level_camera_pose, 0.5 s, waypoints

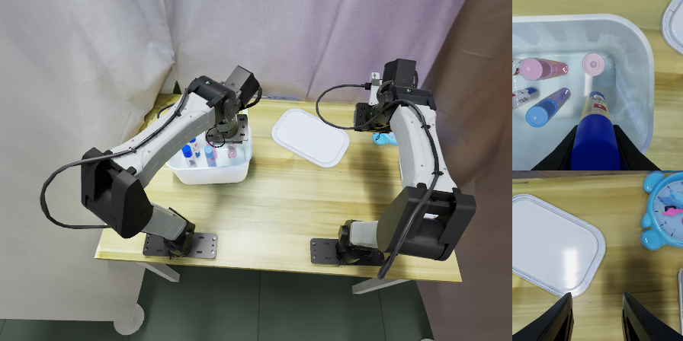R 307 637 486, 4 88 48, 100 0 -9, 41. L -61 650 441, 1 95 30, 100 -2 3, 25. Camera 833, 1 88 47, 100 -2 0
R577659372504588548600500491041 L485662360501595530600498503025

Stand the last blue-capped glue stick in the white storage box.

L484681360499596529600500504015
